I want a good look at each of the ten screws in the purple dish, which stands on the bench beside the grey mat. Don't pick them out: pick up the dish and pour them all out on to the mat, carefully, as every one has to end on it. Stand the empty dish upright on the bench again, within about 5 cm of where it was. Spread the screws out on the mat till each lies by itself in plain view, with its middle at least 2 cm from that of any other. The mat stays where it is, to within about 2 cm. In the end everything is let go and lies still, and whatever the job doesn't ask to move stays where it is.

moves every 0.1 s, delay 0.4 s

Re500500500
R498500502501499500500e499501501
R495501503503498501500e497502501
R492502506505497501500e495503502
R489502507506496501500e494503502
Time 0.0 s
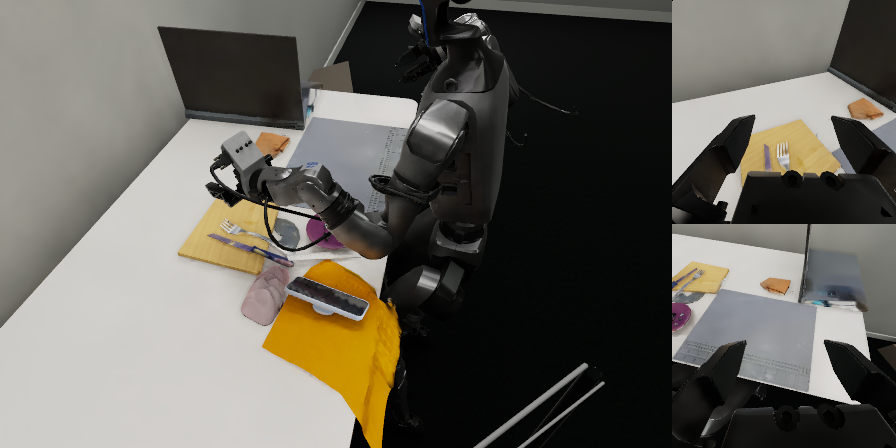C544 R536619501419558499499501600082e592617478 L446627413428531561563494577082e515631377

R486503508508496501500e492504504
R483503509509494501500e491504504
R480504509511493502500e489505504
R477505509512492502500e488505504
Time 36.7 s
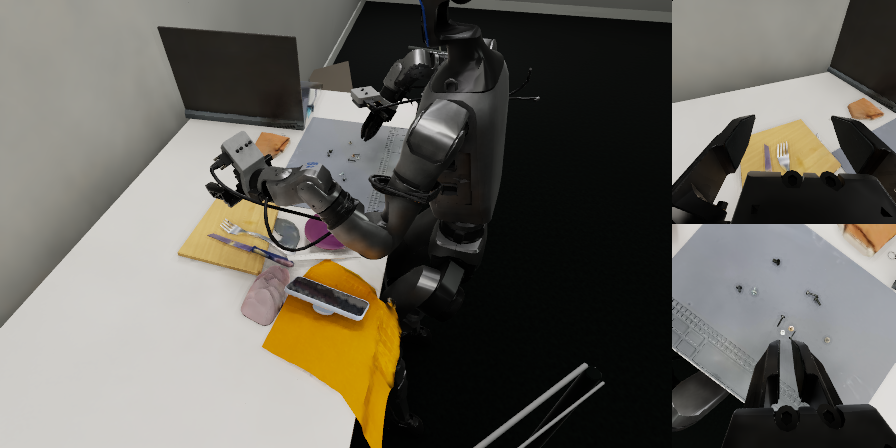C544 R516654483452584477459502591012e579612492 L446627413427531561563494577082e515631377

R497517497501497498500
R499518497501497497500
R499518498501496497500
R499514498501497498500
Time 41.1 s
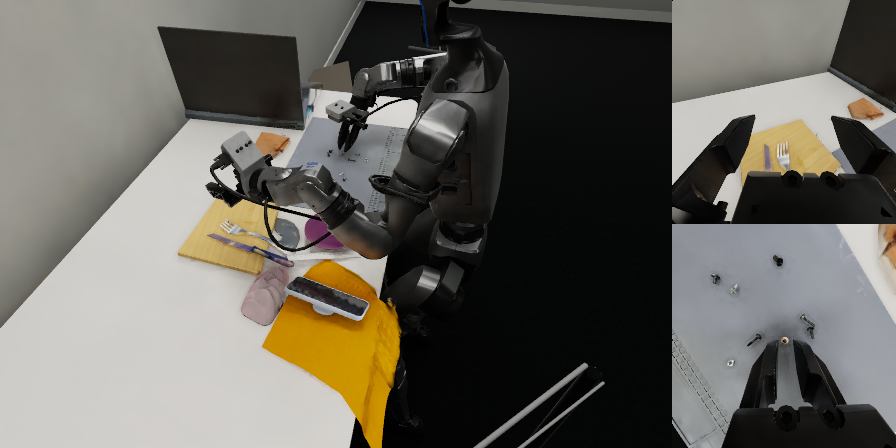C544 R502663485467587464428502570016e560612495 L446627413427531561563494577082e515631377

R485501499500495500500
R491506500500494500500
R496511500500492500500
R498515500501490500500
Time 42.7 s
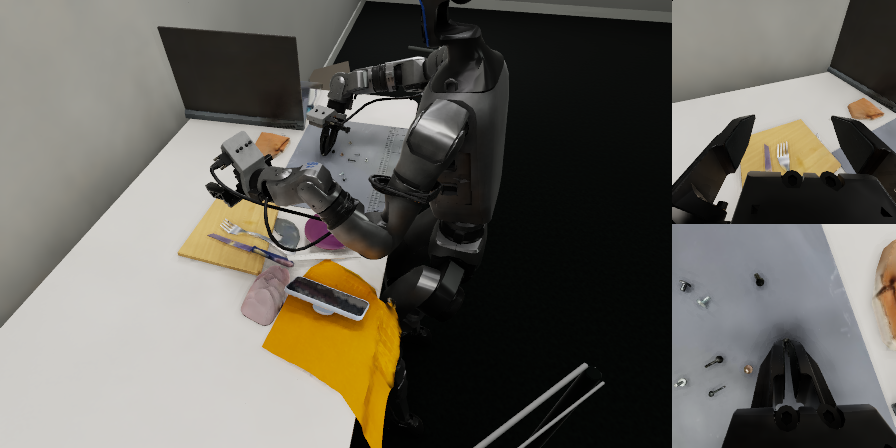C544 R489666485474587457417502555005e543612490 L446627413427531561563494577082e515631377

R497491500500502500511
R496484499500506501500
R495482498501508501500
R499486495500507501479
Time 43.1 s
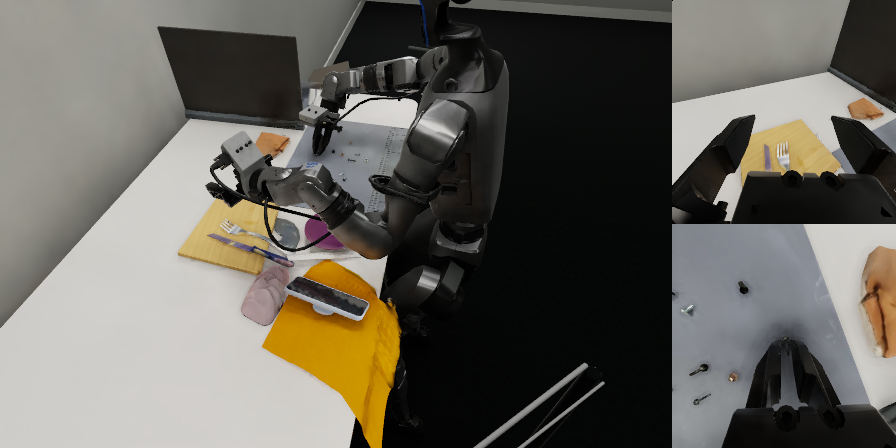C544 R487666485474587458417502556015e540611488 L446627413427531561563494577082e515631377

R503491493499506501479
R506494494499505501491
R504494494499504502500
R502494494499504502500
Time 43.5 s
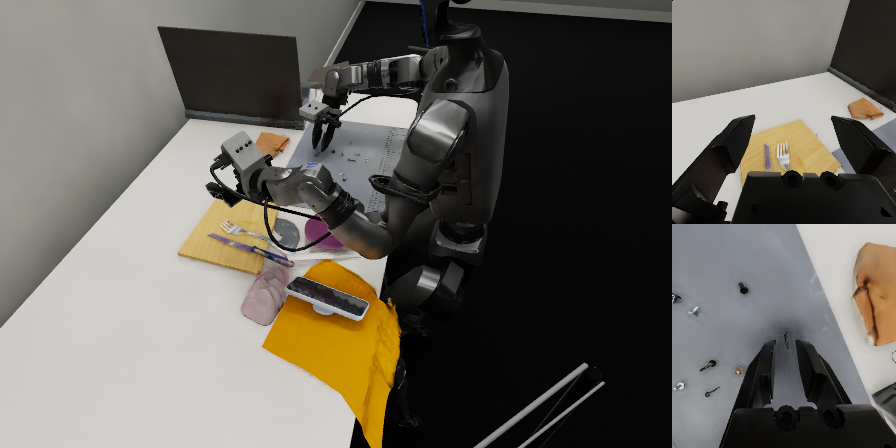C544 R487664486472588461421502561015e542611490 L446627413427531561563494577082e515631377

R502495495499504502500
R502495496499503502500
R503490496500504502500
R504486496500506502500
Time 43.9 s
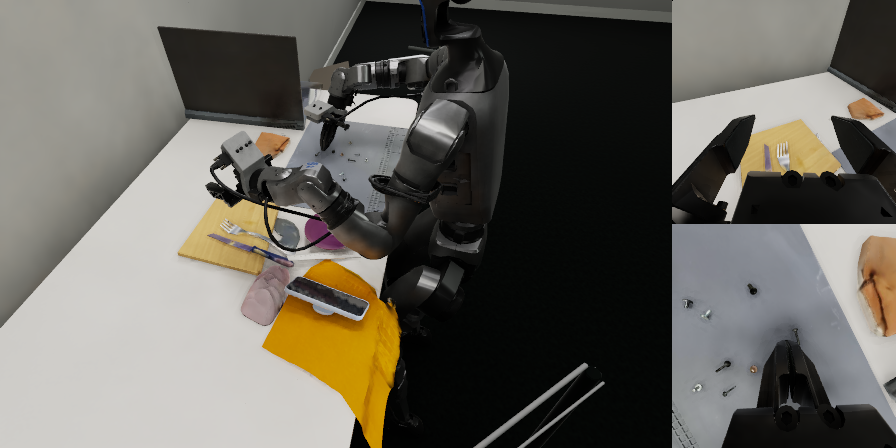C544 R491663485470588463425502566000e547612492 L446627413427531561563494577082e515631377

R505482495499507501500
R504483494499507501500
R501488496499504501500
R499493497
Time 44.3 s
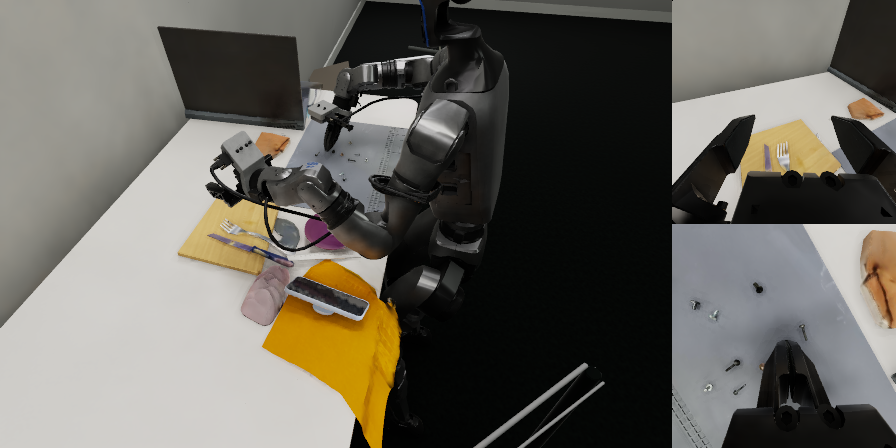C544 R493662484468588465429502570000e551612493 L446627413427531561563494577082e515631377

R497495499
R498496499
R498497499
R497497499
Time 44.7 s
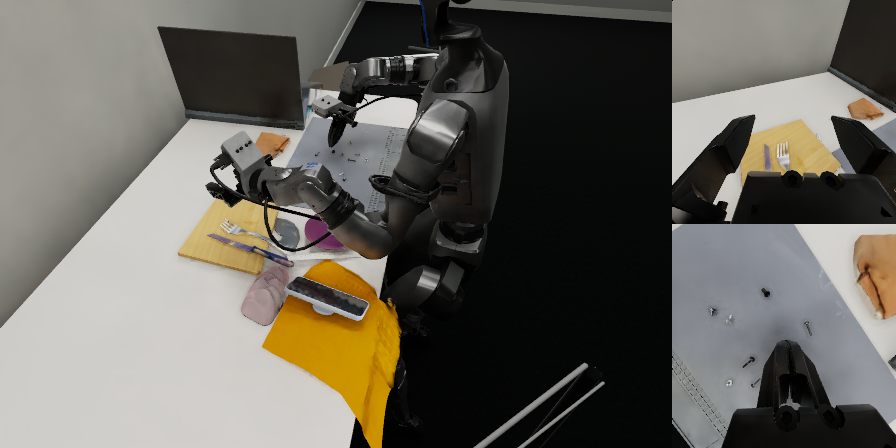C544 R495659483466588466433502574000e554612494 L446627413427531561563494577082e515631377

R497497500
R497497500
R497497499
R497497499
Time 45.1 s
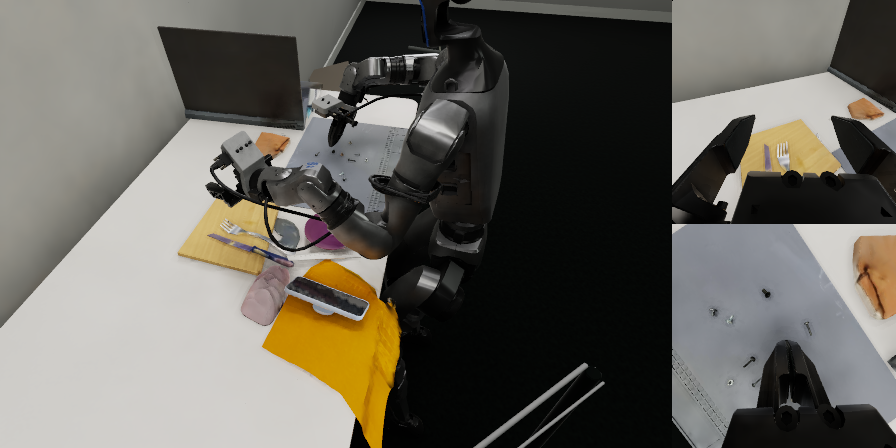C544 R495658483466588466433502574000e554612494 L446627413427531561563494577082e515631377

R497496499
R497497499
R497497499
R499498494500500501517
R502499489500500501517
R504500484499500501513
R503500482
R502500481
R503500482
R503500483
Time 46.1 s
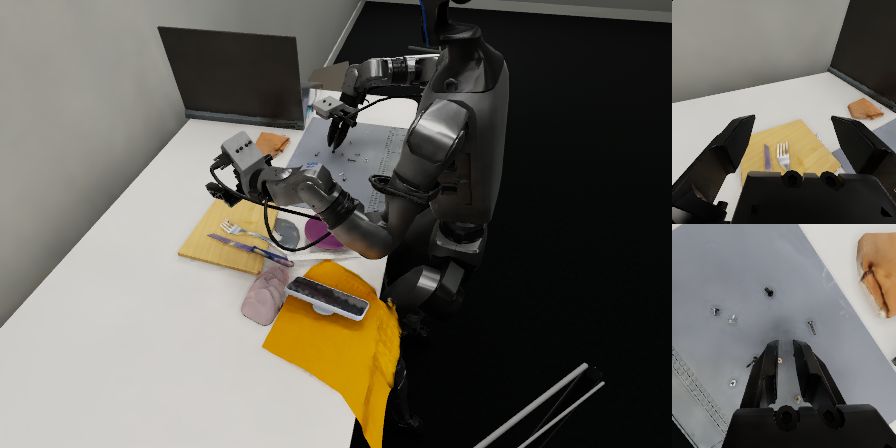C544 R496659481466588467433502574016e555612494 L446627413427531561563494577082e515631377

R503500483
R503501482
R504501482
R505502482
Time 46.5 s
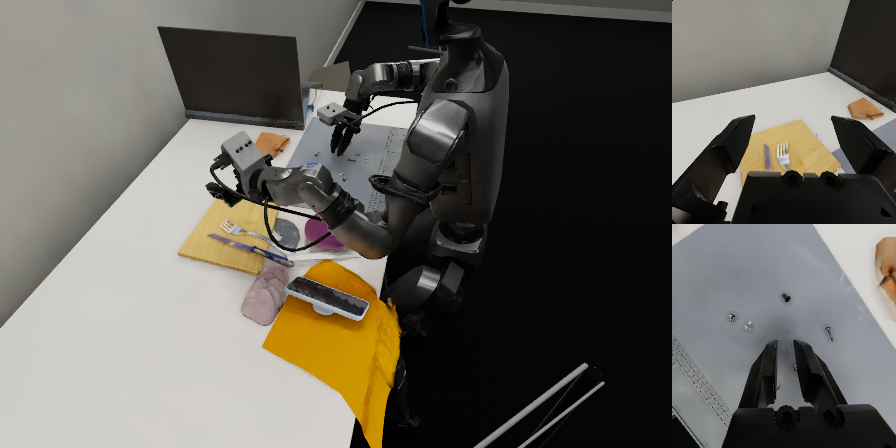C544 R499660476465588467433502574016e557615493 L446627413427531561563494577082e515631377

R505502481
R506503481
R506502482
R504507488
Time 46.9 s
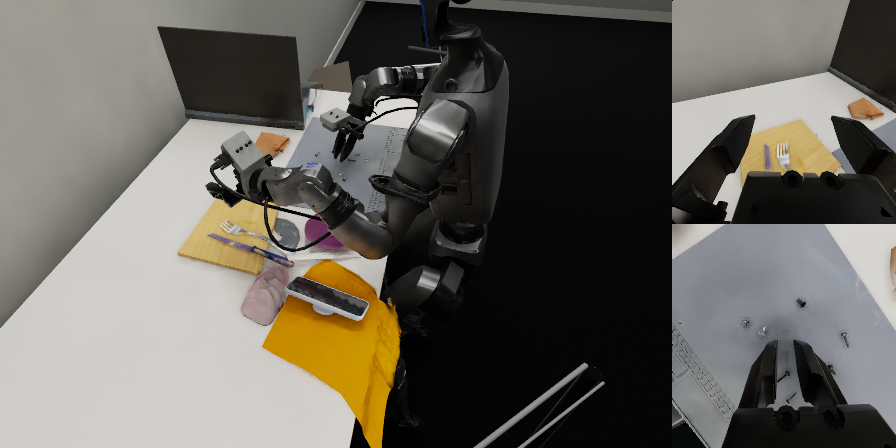C544 R500661471464587467434502575016e558617491 L446627413427531561563494577082e515631377

R501512492
R499516495
R499513497
R499508497
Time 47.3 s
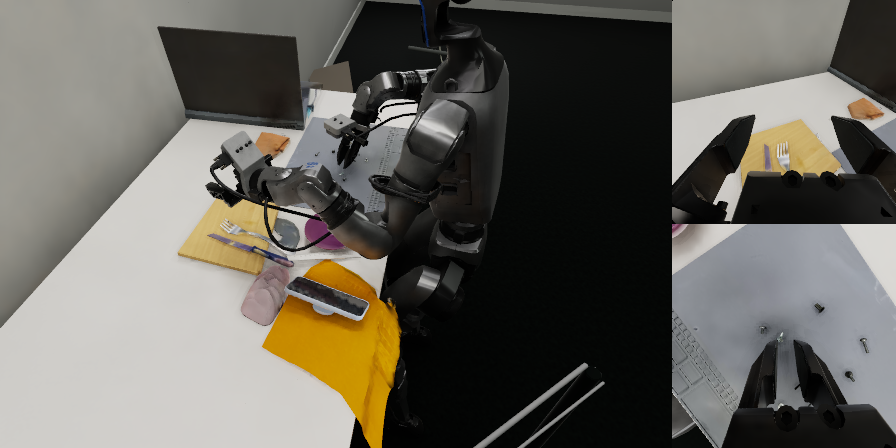C544 R503662466465587466434502575016e559619490 L446627413427531561563494577082e515631377

R499503497500499501489
R499501497500499501489
R499500501500499500495
R498499506
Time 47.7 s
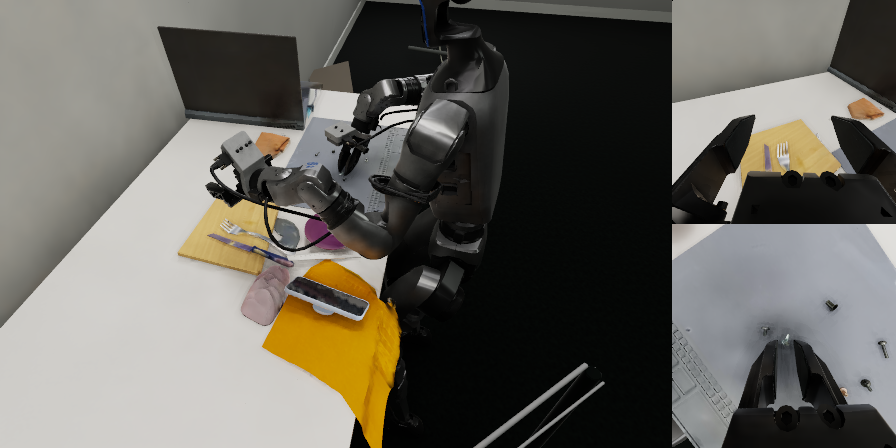C544 R503666465465587466434503575016e560620488 L446627413427531561563494577082e515631377

R496499511
R496499511
R496493507499500501509
R498486503497500503509
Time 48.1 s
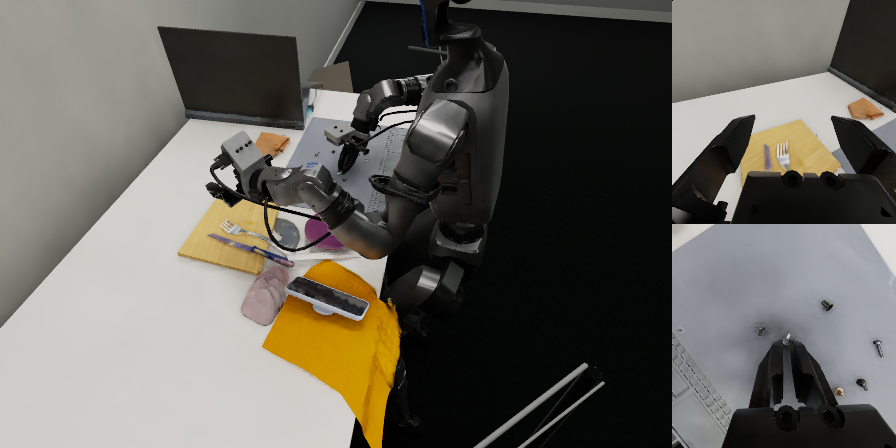C544 R502666466464587467434501575007e560620488 L446627413427531561563494577082e515631377

R497482500496500504507
R501485501496499504540
R504489505497499504540
R507492510498499503540
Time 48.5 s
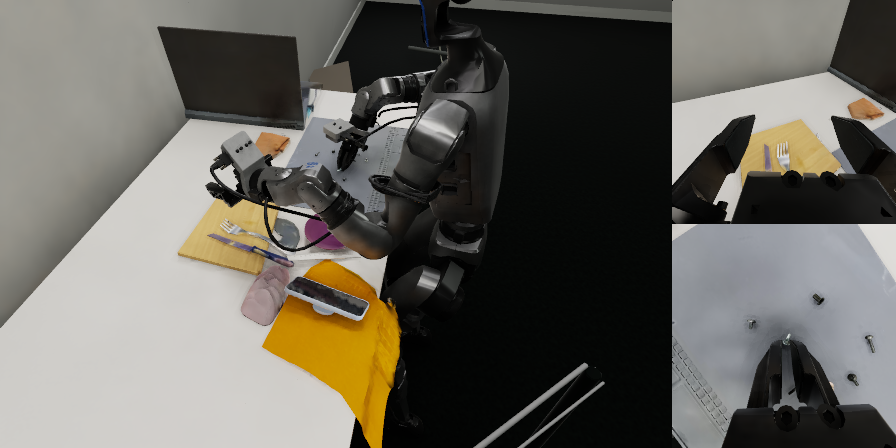C544 R502666469464587466433501575012e560619490 L446627413427531561563494577082e515631377

R506491509497499504533
R506492510497499503521
R506492509497499503509
R505492509497499503500
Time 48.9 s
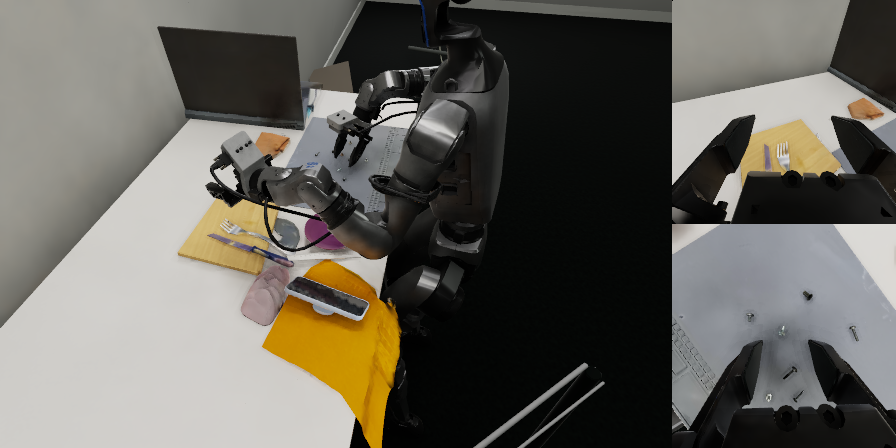C544 R503662472461585465434501575054e563617491 L446627413427531561563494577082e515631377

R506493510497499503500
R506493511498499503500
R506493512498500503500
R506493512498500503500
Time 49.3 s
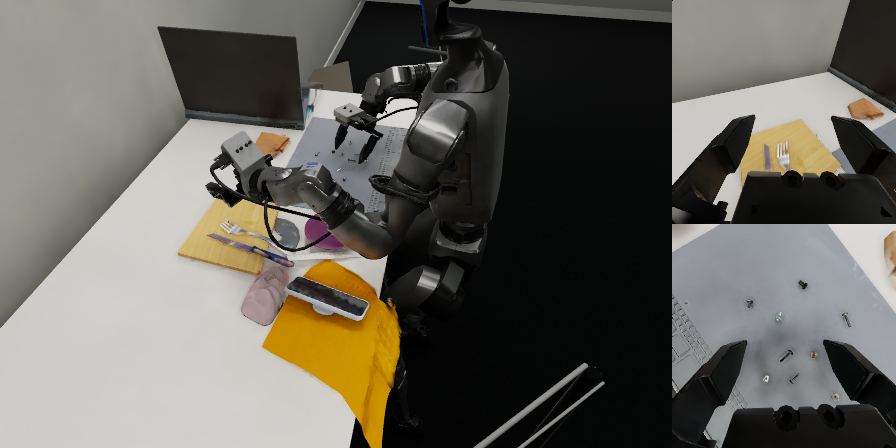C544 R506660476459583462434501575081e568615493 L446627413427531561563494577082e515631377

R506493512497500503500
R507492512497500503500
R506493511497500503500
R506493512498500503500
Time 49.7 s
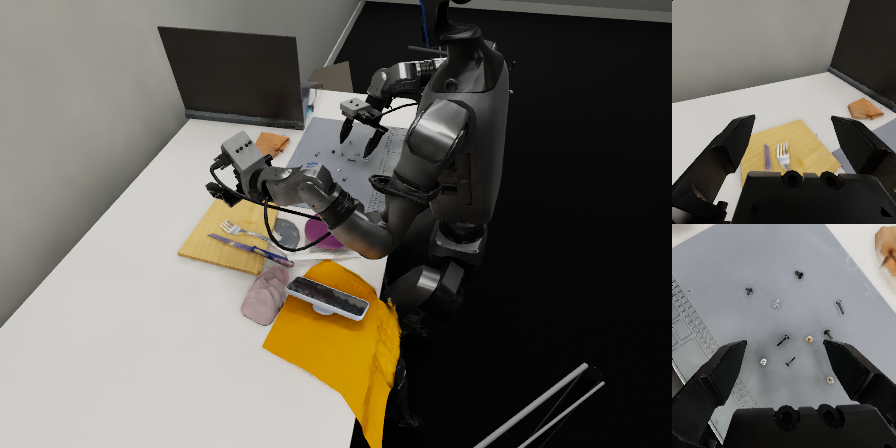C544 R510659480458582461433501574081e572613493 L446627413427531561563494577082e515631377

R506493512498500503500
R506493512498500503500
R505493511498500503500
R505494510498500503500
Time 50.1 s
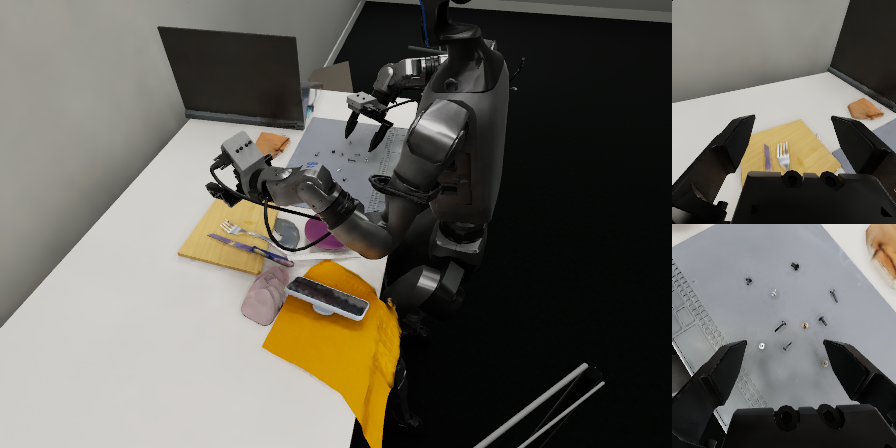C544 R513658484456580459433502574081e576611494 L446627413427531561563494577082e515631377

R505494510498500502500
R504495509498501502500
R503495508
R503496507498501502500
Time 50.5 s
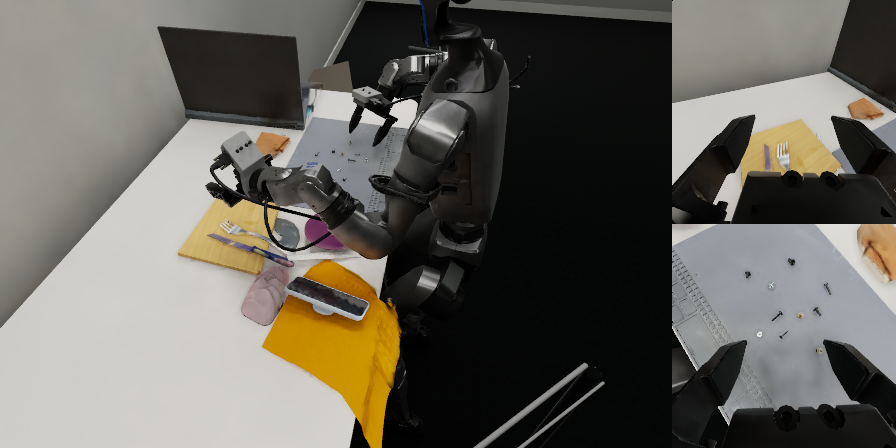C544 R515656488455578457433501574081e578609494 L446627413427531561563494577082e515631377

R503496507
R504492508498500503500
R505488508497500503500
R505484509497500504500
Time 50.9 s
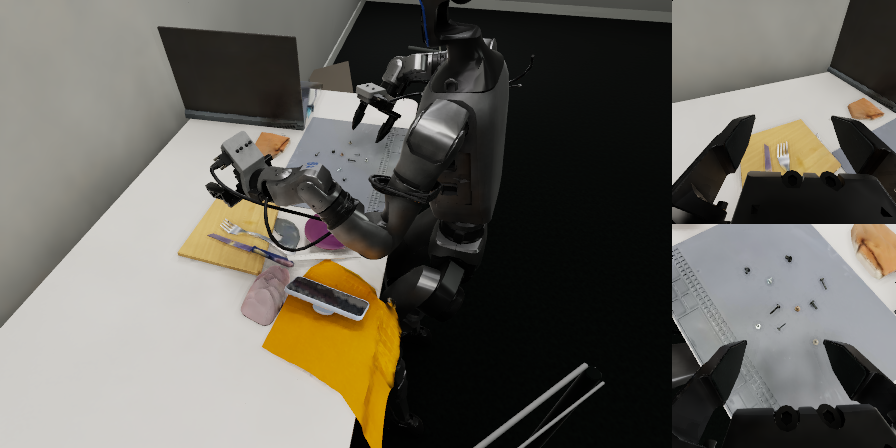C544 R517655491453577456433502574081e580608494 L446627413427531561563494577082e515631377

R503485509497501504500
R501489506498501503500
R499494503498501502500
R499497501
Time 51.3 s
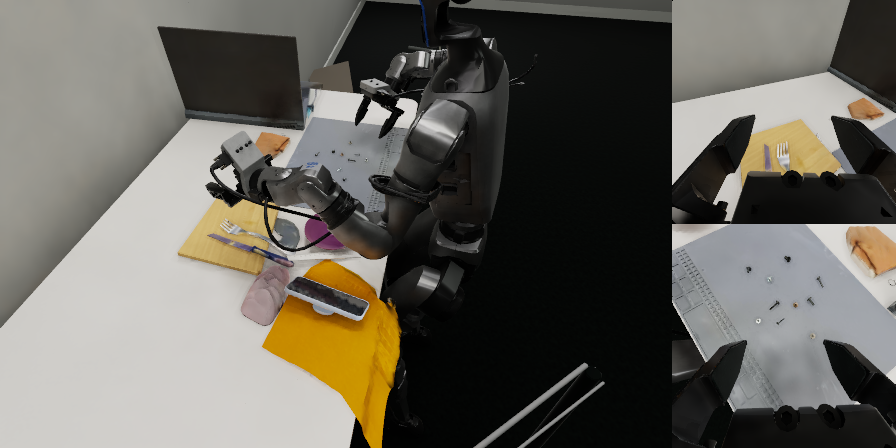C544 R519653493452575455433502574081e581607494 L446627413427531561563494577082e515631377

R499498501
R499497501
R499497501
R499497501
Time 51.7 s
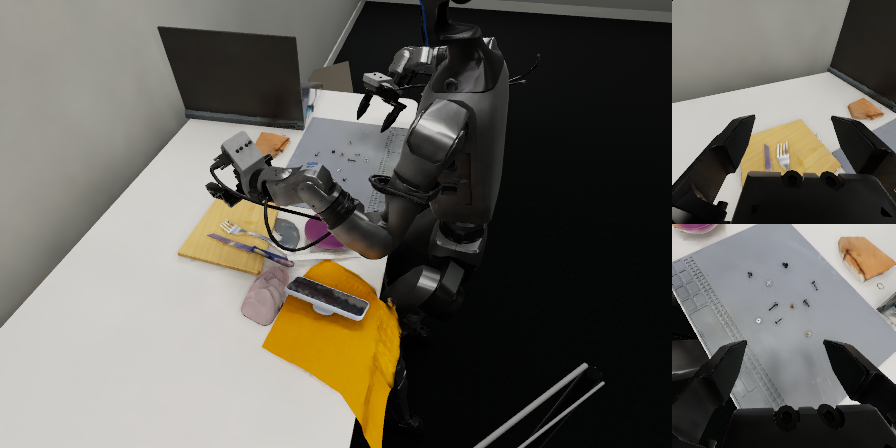C544 R520651495450573454433502574081e582606494 L446627413427531561563494577082e515631377

R499498501
R499498501
R499498501
R499498500
R499498500
R499498500
R499498501
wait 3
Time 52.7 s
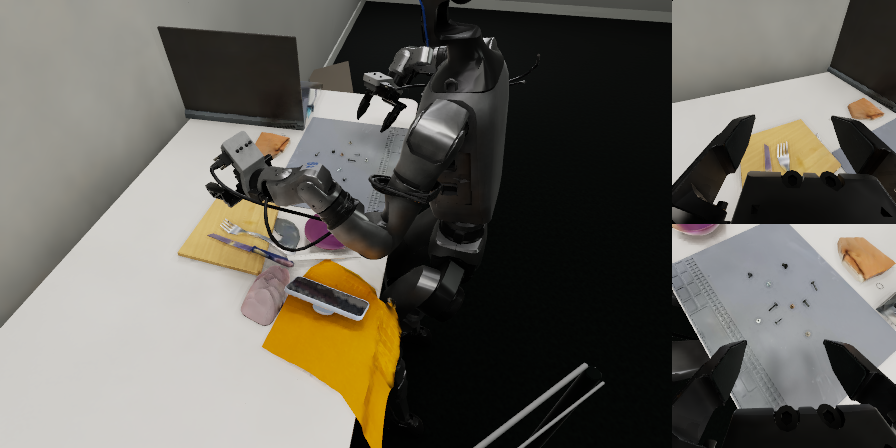C544 R520650495450573453433502574081e582606494 L446627413427531561563494577082e515631377

hold
hold
hold
hold
hold
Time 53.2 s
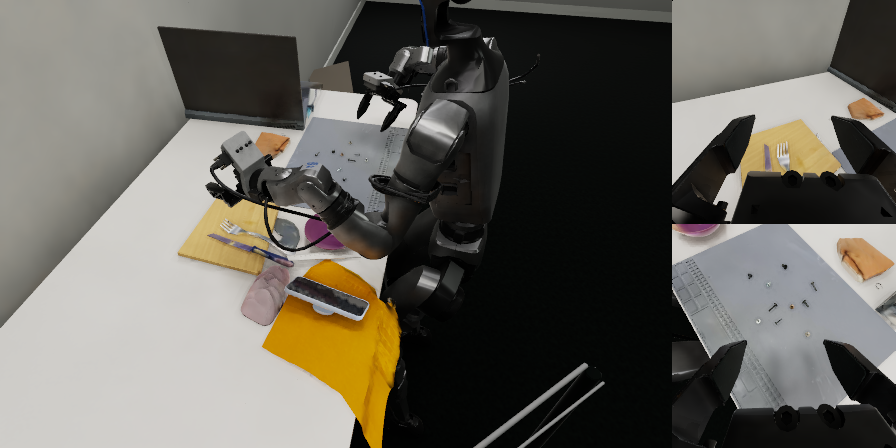C544 R520650495450573453433502575081e582606494 L446627413427531561563494577082e515631377

hold
hold
hold
hold
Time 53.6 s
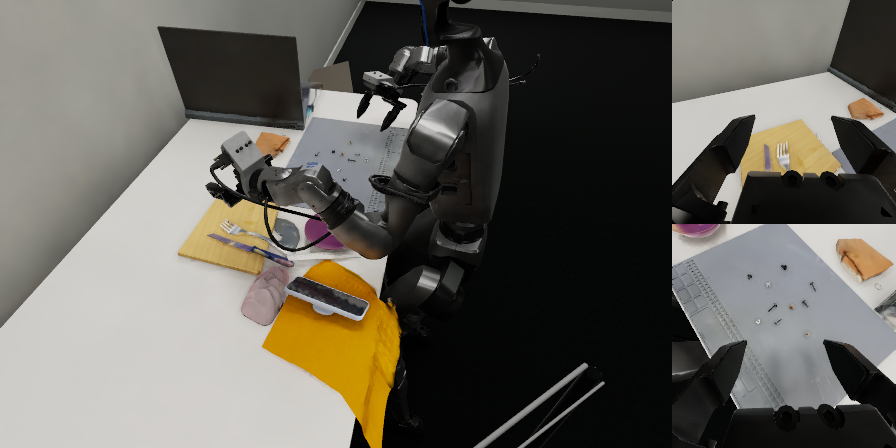C544 R520650495449572453433502575081e582606494 L446627413427531561563494577082e515631377

done
